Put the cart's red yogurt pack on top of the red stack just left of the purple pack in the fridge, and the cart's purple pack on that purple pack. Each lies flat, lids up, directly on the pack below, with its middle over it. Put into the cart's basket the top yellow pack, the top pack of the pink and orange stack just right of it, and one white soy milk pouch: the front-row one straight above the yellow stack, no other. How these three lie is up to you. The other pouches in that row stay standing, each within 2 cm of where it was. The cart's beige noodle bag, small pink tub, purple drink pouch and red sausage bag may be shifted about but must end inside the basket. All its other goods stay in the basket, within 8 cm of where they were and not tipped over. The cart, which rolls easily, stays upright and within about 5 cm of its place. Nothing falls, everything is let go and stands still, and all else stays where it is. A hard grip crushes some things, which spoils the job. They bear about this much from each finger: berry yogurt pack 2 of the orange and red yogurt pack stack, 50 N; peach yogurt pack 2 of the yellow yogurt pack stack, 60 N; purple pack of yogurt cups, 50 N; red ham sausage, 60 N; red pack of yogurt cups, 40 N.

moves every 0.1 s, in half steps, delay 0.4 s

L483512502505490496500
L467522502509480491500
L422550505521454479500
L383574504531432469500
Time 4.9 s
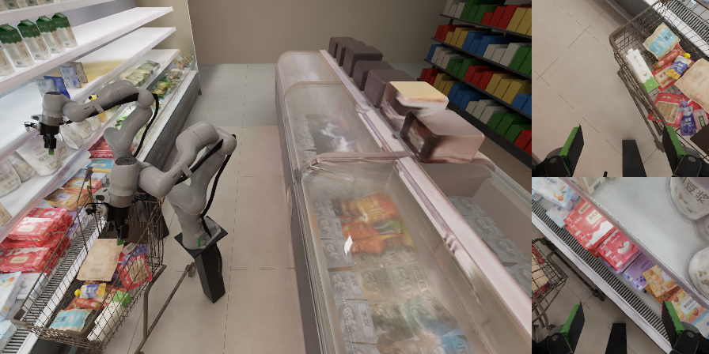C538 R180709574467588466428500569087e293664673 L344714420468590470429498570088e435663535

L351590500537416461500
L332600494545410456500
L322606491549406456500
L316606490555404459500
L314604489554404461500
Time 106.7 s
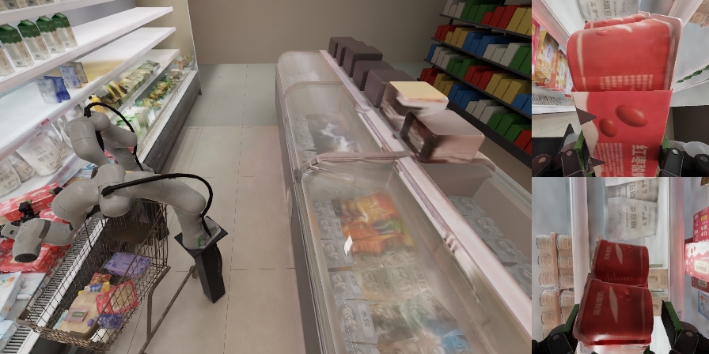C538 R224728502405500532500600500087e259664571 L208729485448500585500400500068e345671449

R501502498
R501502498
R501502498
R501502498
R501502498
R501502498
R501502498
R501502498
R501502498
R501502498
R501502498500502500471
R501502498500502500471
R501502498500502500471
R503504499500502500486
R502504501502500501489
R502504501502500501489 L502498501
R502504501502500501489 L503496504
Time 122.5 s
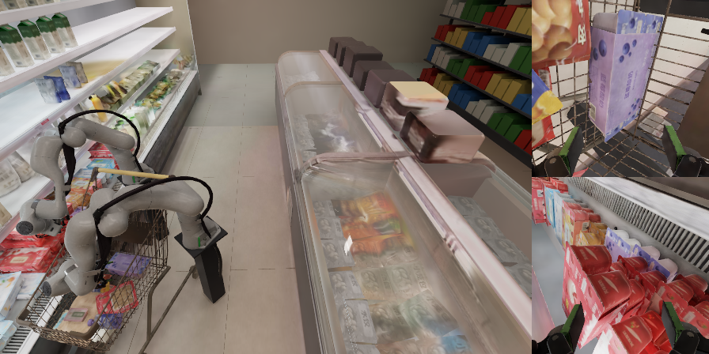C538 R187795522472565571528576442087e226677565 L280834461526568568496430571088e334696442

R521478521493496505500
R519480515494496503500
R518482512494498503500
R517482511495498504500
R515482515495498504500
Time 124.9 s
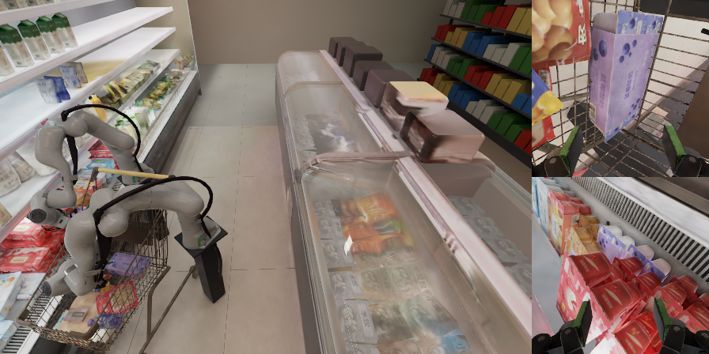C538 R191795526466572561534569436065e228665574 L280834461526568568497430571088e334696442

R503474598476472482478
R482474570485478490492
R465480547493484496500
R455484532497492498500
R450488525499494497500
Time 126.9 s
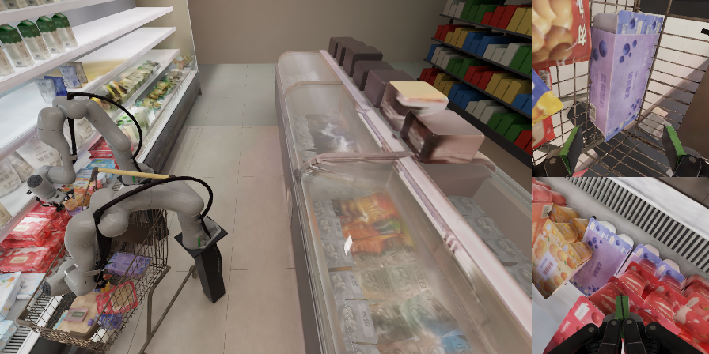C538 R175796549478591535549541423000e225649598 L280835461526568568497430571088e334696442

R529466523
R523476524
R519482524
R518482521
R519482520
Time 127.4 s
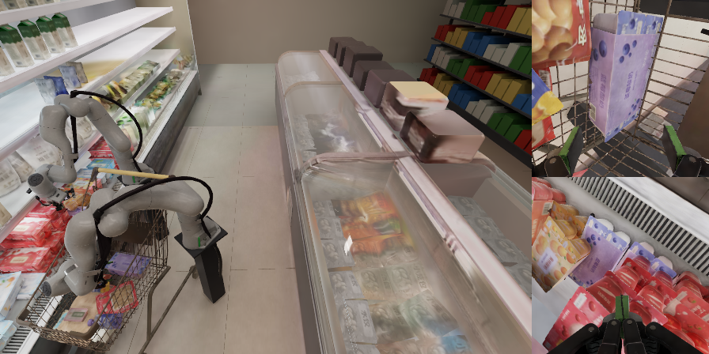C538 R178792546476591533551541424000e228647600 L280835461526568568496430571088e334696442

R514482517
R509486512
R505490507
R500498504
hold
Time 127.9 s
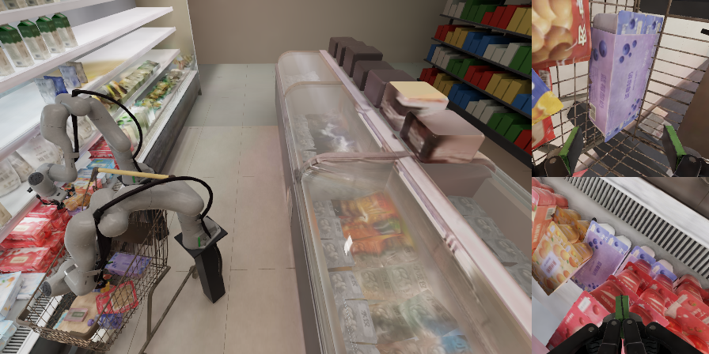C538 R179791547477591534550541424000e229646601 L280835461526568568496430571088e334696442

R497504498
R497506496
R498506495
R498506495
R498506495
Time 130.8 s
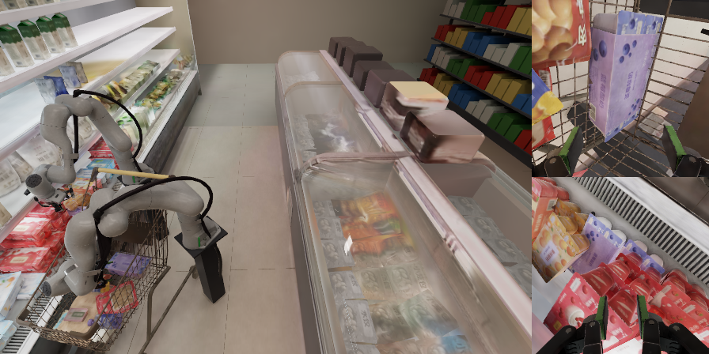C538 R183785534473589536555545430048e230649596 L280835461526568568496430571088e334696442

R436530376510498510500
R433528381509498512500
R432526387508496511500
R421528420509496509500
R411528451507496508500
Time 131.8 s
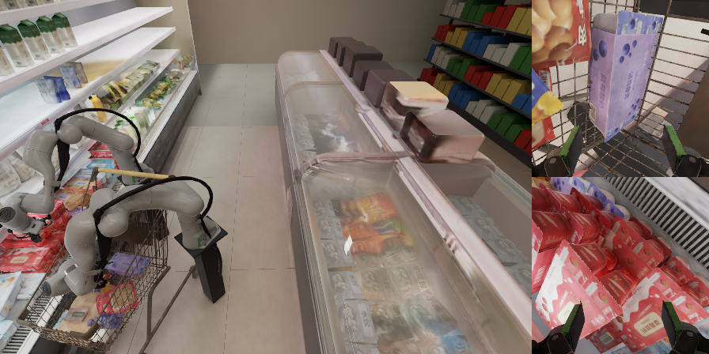C538 R172795495469586540555550434087e220676569 L280835461526568568496430571088e334696442

R438514509502496505500
R446512507502496505500
R451508505502496505500
R461502501500496504500
R466498499500496504500
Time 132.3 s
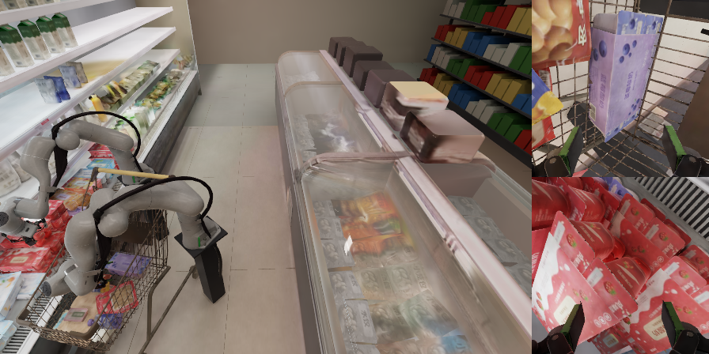C538 R160801496469585542555552434087e216683566 L280835461526568568496430571088e334696442

R470494500499496506500
R473494499499496506500
R475494500499496506500
R474494502500496504500
R474494502500496504500
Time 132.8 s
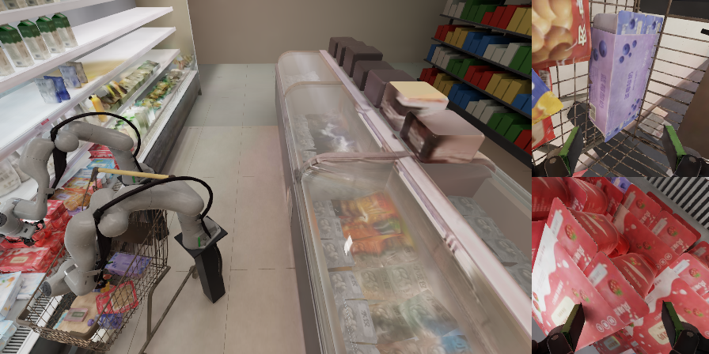C538 R157802497469585542555552434087e215685566 L280835461526568568496430571088e334696442

R474494502500496504500
R474494502
R476498503
R478508502
R478522502
R476534503
R476544503
R476556503
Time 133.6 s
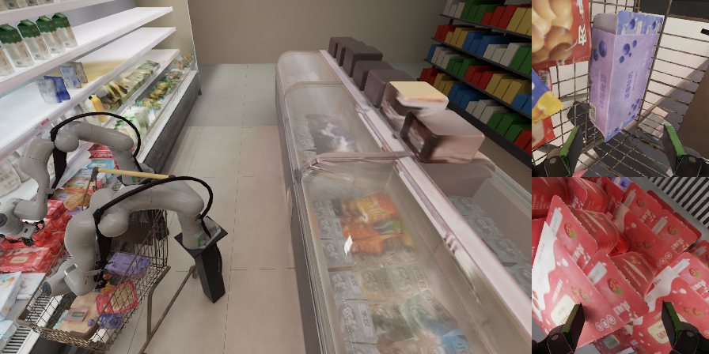C538 R157803497468585542555553435087e215685566 L280835461526568568496430571088e334696442

R476564503
R476574503
R492576502
R508576502
R524576502
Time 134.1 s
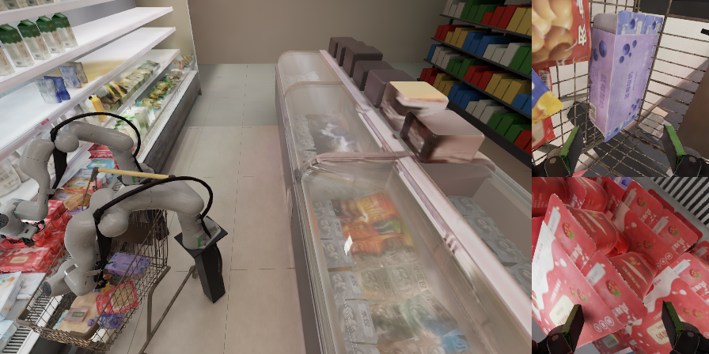C538 R157803497467585542555553436088e215685566 L280835461526568568496430571088e334696442

R537578502
R554578502
R567578503495504497500
R579578502496504495500
R589580501494506494500
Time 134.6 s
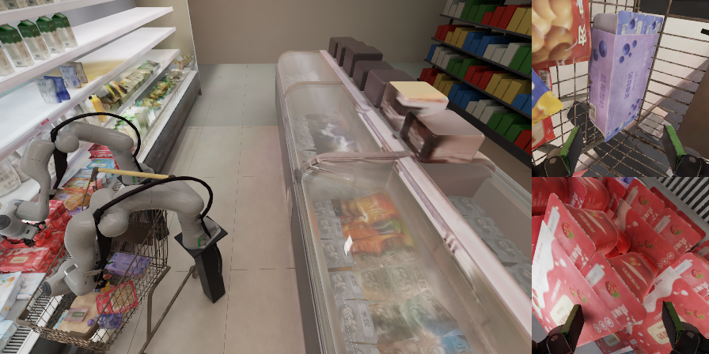C538 R157804497464583542555555437088e215685565 L280835461526568568496430571088e334696442

R595580502493508492500
R595580502493508492500
R597580503491508491500
R597580506492508489500
R598580509492510489500
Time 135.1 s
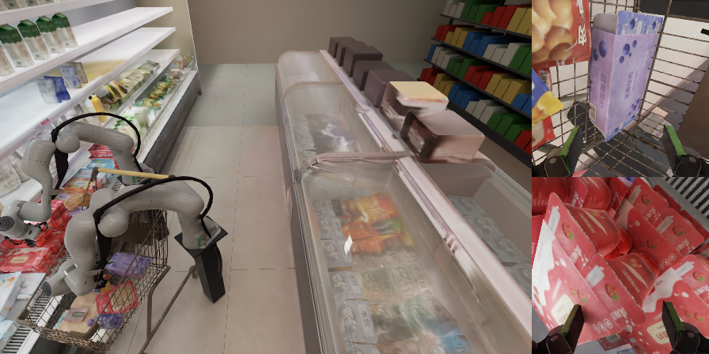C538 R157804497461582543554558439088e216685565 L280835461526568568496430571088e334696442

R600580510492510489500
R602580511492510489500
R596580512493510487500
R591580514493512487500
R585580515493512487500
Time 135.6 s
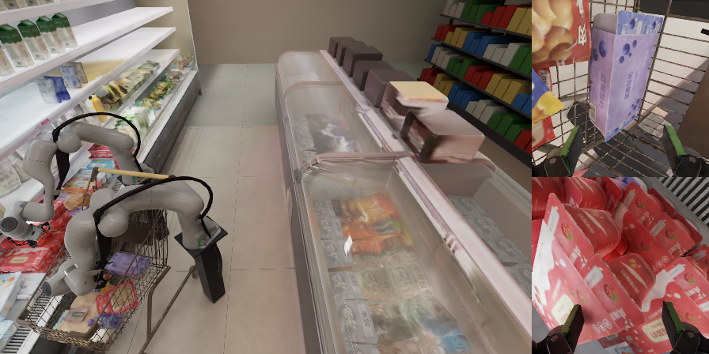C538 R161804495459581542554559440088e218685564 L280835461526568568496430571088e334696442

R585580515493512487500
R584580514493512487500
R500500500500500500500
hold
R500500500
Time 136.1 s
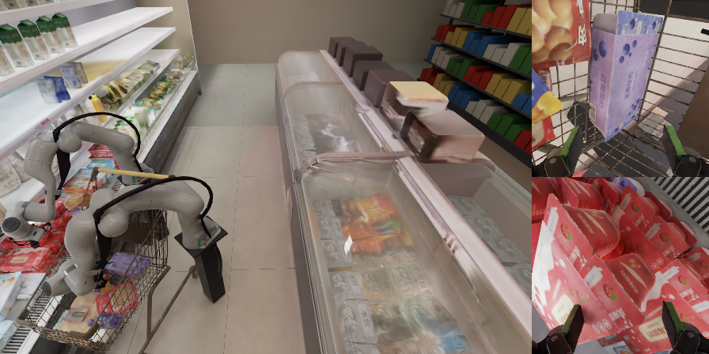C538 R162804495459581542554559440087e219684564 L280834461526568568496430571088e334696442

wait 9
R504494500
R505488498
R516468495
R530446491
R553420491
R574396495503504499500
R593384506497522501500
R603382516492540502500
R605388529482570508500
R602394538475592511500
R602400543470606513500
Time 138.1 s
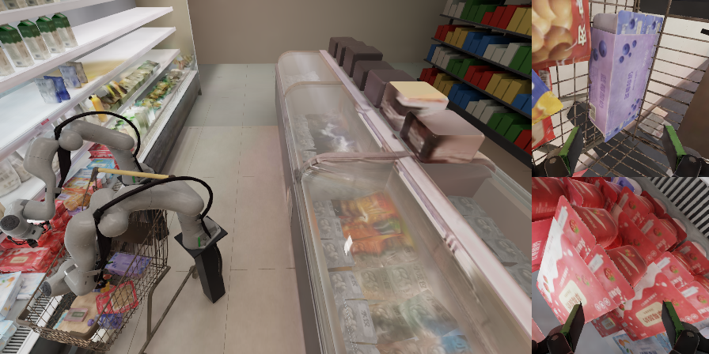C538 R167796491458581540555558440087e221681565 L280834461526568568496430571088e334696442

R599402544467614514500
R600402546467616514500
R601402549469616515500
R601402553469618515500
R602402554469618515500
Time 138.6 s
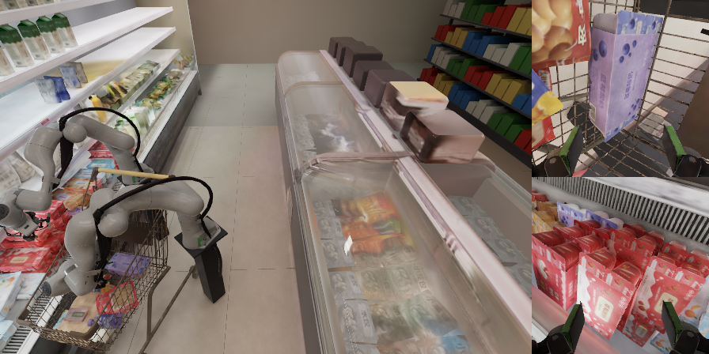C538 R186776491476587543511547412087e227670570 L280834461526568568496430571088e334696442

R603410553467618514500
R604422551467618514500
R613456549464618515500
R618486547464618515500
R623518545467616514500
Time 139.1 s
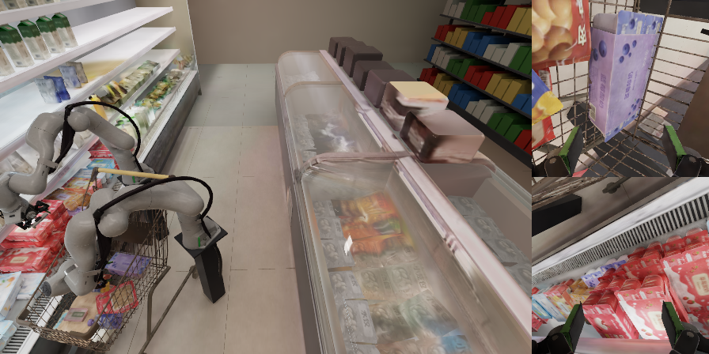C538 R202760492496594533444525421087e233658580 L280834461526568568496430571088e334696442

R623536545468614512500
R606550545475594509500
R586558543478576506500
R560568540487548502500
R542576535493530501500
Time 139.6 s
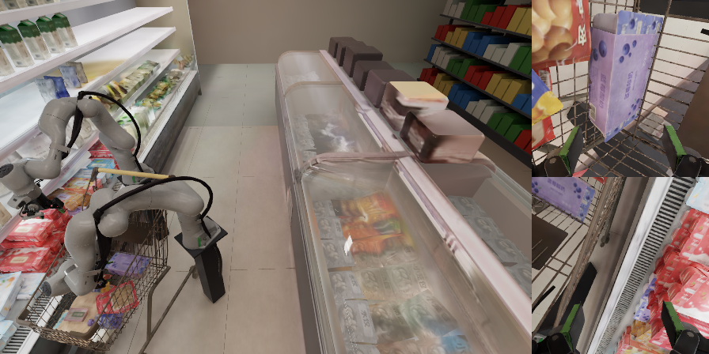C538 R220757493502599512405506469087e240647594 L280834461526568568496430571088e334696442

R530578528497518498500
R525584521498512499500
R522572514501510498500
R519560511501508498500
R513536509500508500500
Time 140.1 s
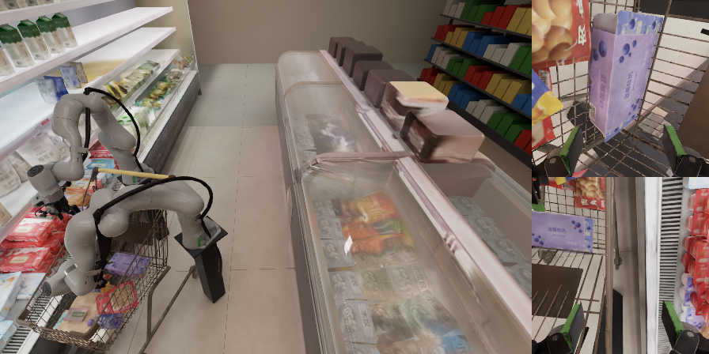C538 R233771497500600500400500504087e244645597 L280834461526568568496430571088e334696442

R510518508499508502500
R509504509501508503500
R508500511501508503500
R507498513501506503500
R505498512501506503500
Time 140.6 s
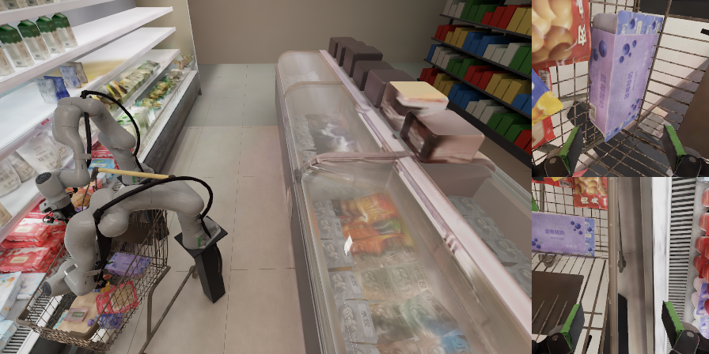C538 R235781497502600500400502505087e243647593 L280834461526568568496430571088e334696442

R505498512
R502498513
R501496510
R498494508
R497492505
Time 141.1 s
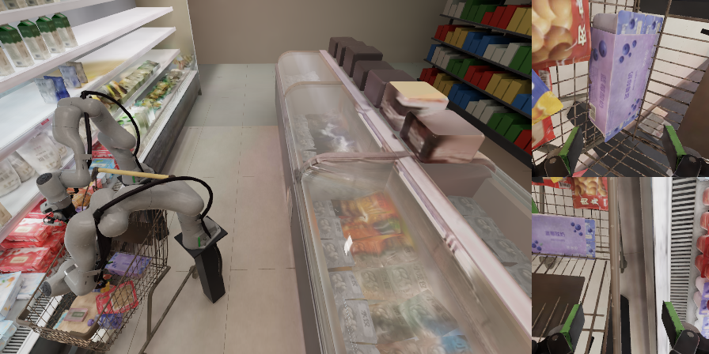C538 R236782497501600500400501507087e243647593 L280834461526568568496430571088e334696442

R498492503
R498494503
R499496502
hold
hold
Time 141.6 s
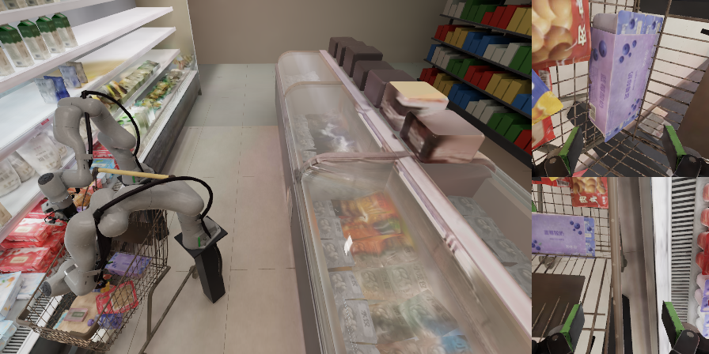C538 R236782498501600500400501508087e244647593 L280834461526568568496430571088e334696442

hold
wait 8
R499502497500500500460 L500500500500500500470
R499502497500500500460 L500500500500500500470
R499502497500500500460 L500500500500500500472
R499502497500500500460 L500500500500500500487
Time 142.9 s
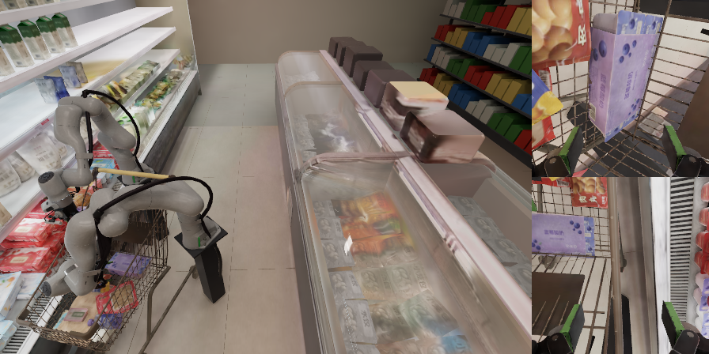C538 R236781498500600500400500508087e244646594 L280834461526568568496430571088e334696442

R501502498500500500460
R501502498500500500460
R501502498500500500463
R501502498500500500478
R497502498500500500490
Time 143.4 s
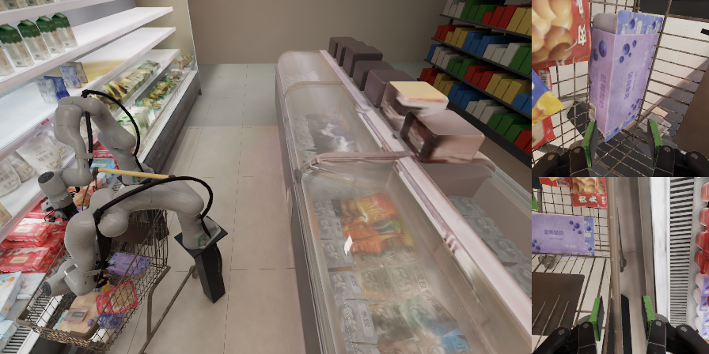C538 R236781498500600500400500508041e244646594 L280834461526568568496430571058e334696442

R497502498500500500490
R497502498500500500490
R497502498
R497502498
R497502498
R497502498
R497502498 L503514511503500499500
R497502498 L507526520
R497502498 L511548538505500498500
R497502498 L515568552505498498500
R497502498 L508560543
R496502495 L501562535
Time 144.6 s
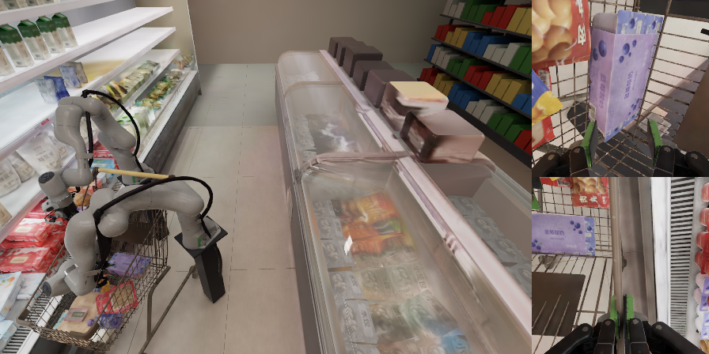C538 R236781498500600500400500508010e244646594 L280835462527568569496430571058e334697442

R497502494 L494560527503496504500
R496502486 L488560514502496505500
R495502481 L484564507502496505500
R493502476 L483562506500496504500
R492502468 L484556509500496504500
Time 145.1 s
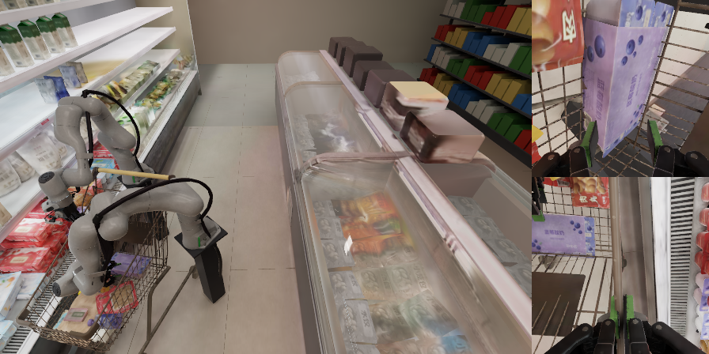C538 R236781498500600500400500508010e244647594 L285845469529565570495428569058e332704442

R492502466 L487544516
R491502463 L488532521
R493502464 L489522524
R493502467 L488514525
R495502468 L489510528498496503500
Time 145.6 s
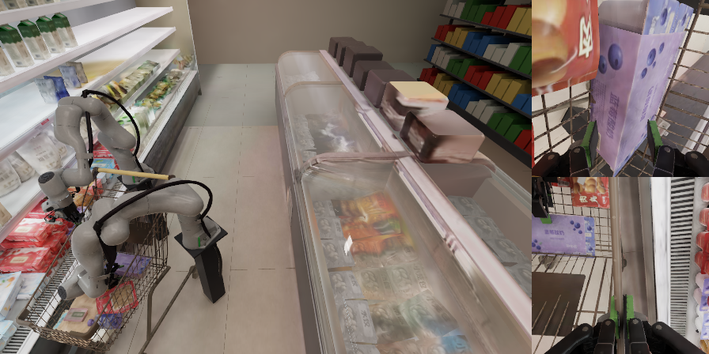C538 R236781498500600500400500508010e244647594 L285852471529564571495427568058e331710442

R496502470 L494508531498496503500
R498502471 L498506533498496503500
R498502471 L502506533498494503500
R498502471 L503504531498494503500
R498502471 L507500533
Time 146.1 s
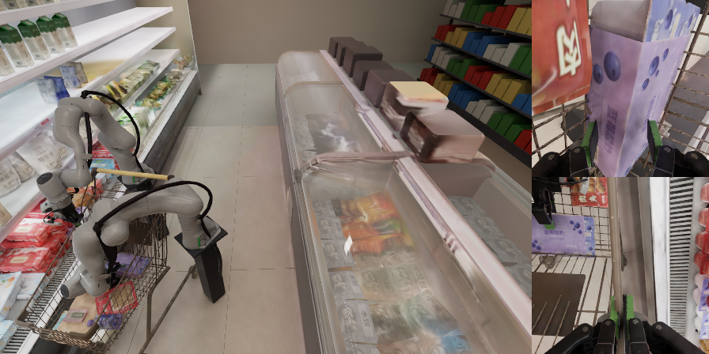C538 R235781497500600501400500508010e244647593 L284855474529564571496427568058e330712443

R498502471 L508498539
R498502471 L512496543
R498502471 L512494545
R498502471 L512494545
R498502471 L512494545
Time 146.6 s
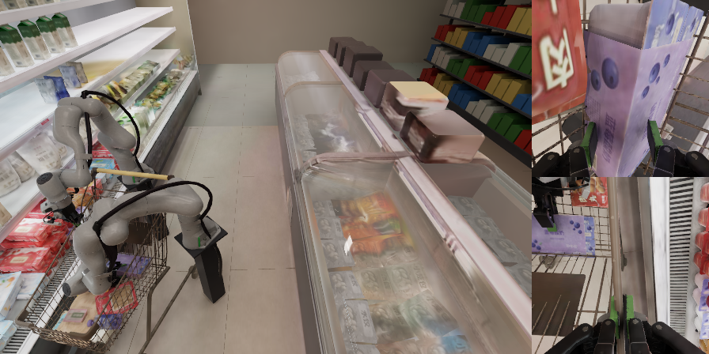C538 R235781497500600501400500508010e244647593 L284856475528566570496428569058e329712444

R498502471 L512494545
R498502471 L512494545
R498502471 L512494545
R498502471 L512494545
R498502471 L512494545
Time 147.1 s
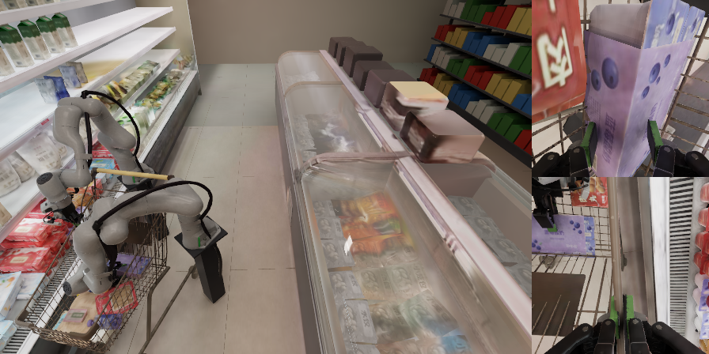C538 R235781497500600501400500508010e244647593 L284857476527567569497429570058e329710444

R498502471 L512494545
R498502471 L514496553
R498502471 L516498562503498499500
R498502471 L517498576497498501500
R498502471 L521498590496500500500
R498502471 L522488597488502500500
R498502471 L526476601483502502500
R498502471 L531462604479504504500
R500502470 L535456611475504509500e492396560
R500502470 L542450615465504517500e495374571
R500502470 L545442621461506522500e499362580
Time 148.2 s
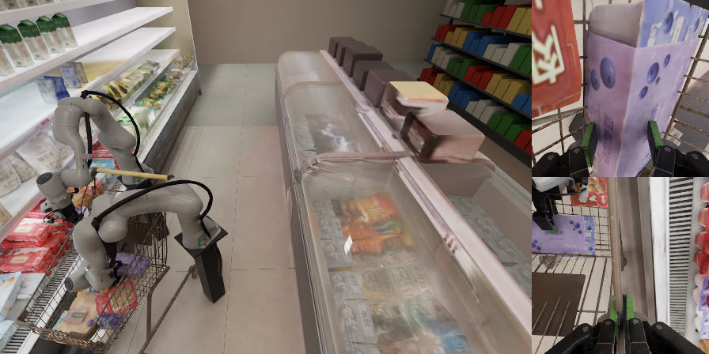C538 R235781497500600501400500508010e244647593 L284857476526572565500433574058e329707446

R500502470 L547448626460506523500e497364580
R500502470 L551442618465504517500e500372575
R500502470 L560438618472504514500
R503502470 L563440613478504511500
R503502470 L568450608480502512500
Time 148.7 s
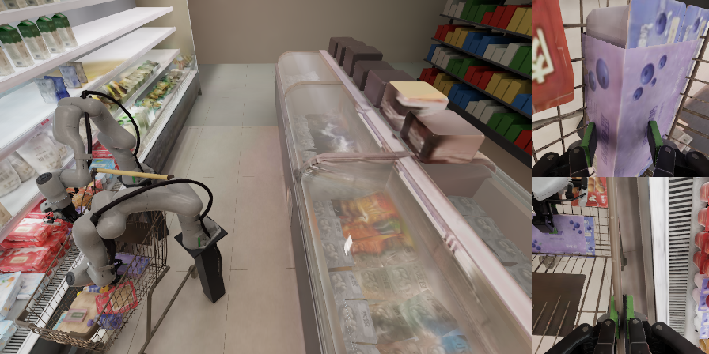C538 R235781498500600501400500508010e244647593 L283856477520581555505443582059e328701449

R503502470 L571452610481502510500
R503502470 L577452613481502505500
R503502470 L575456612490502497500
R503502470 L578458614490502494500
R502502467 L581462614487502491500
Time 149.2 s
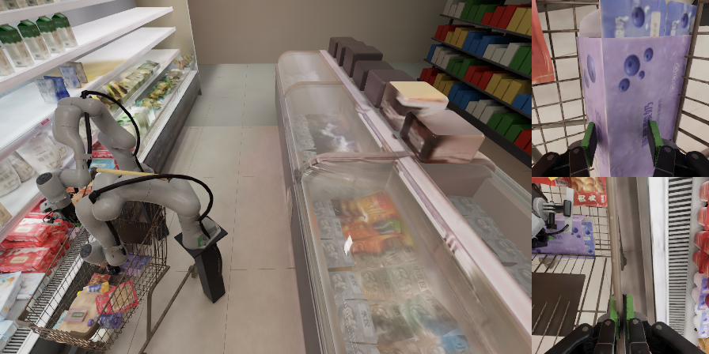C538 R235781498500600501400500508010e244647593 L284851479505595532515468594059e328687459

R502502467 L583466614483502489500
R502502467 L582472612491500488500
R502502467 L584474613494500485500
R503502465 L584478613496500486500
R502502464e495510481 L583480614497500485500
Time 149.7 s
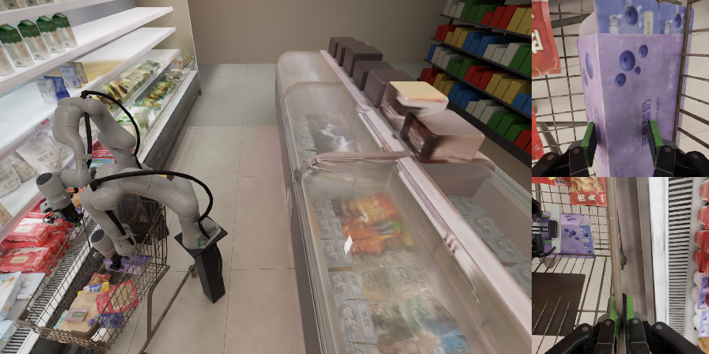C538 R235781498500600502400500508010e244647593 L285847480497598518517483597059e327681468

R502502463494500499490 L583482614497500485500
R501502462494500499490e495510481 L581484609502500485500
R502502460494500499490 L580486608503500486500
R502502460492500498490e495510481 L578486607504498484500
R502502455491500500490e495512481 L576488602506498485500
